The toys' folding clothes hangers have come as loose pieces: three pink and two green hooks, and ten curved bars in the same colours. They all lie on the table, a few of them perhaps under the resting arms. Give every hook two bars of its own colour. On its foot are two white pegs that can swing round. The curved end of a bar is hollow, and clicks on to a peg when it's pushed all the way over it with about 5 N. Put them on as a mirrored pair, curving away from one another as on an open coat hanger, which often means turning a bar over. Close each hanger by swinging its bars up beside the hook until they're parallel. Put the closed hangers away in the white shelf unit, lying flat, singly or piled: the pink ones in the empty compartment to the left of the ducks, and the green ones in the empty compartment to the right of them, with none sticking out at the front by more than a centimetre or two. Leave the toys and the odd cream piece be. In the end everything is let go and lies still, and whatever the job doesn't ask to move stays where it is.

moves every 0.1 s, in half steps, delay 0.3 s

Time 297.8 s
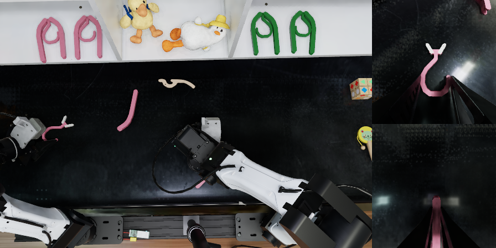C576 R514722284500594533600500501011 L404723296555570545565498424046

R498500499
R498474499 L500476500
R498450499 L500452500
R490446519 L520440492501502503490
R471448551507500507490 L540442483502504504490
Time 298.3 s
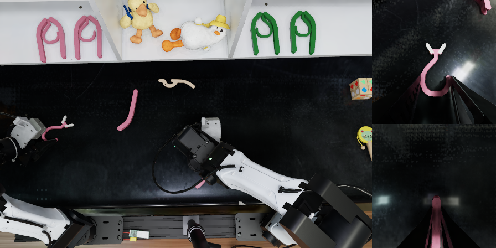C576 R514722283500595532600500501011 L404723296555570545565498424046

R473460556507500507490 L555454471498504499490
R479476558 L576470461494508494490
R481490562 L582480458493508493490
R479492568 L590486458493510493490
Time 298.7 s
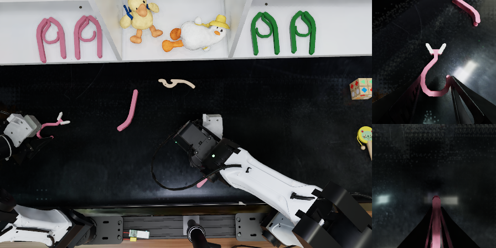C576 R515717284500595531600500501011 L405713296552571547565502424046

R477490571 L592490458493510493490
R474484572 L594498459493508493490
R474482572 L596500460491508492490
R474480565 L595504464491506492490
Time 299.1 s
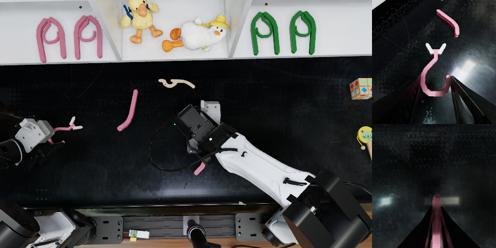C576 R513715293500595532600500500011 L417706290554571544560504420046

R478480555 L594506466491506492490
R481480547 L594508466489504491490
R482478546 L591508467488504490490
R478472545 L591512467486502488490
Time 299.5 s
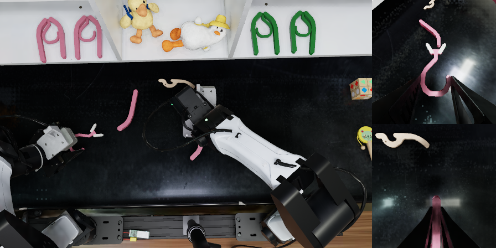C576 R510713303499595533600501500011 L432704285557572541554505416046

R475466546 L590514468485500490490
R472468539 L590518466482500491490
R473472530 L585520465479498491490
R477482516 L581526465477496492490
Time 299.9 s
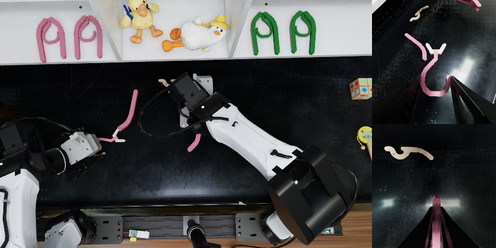C576 R509711308499595532600500501011 L445703283559571538548507413046

R479488510 L578528465477494495490
R485492509 L566530469475494498490
R485494509 L555532471476492501490
R485496509 L527534482477490502490
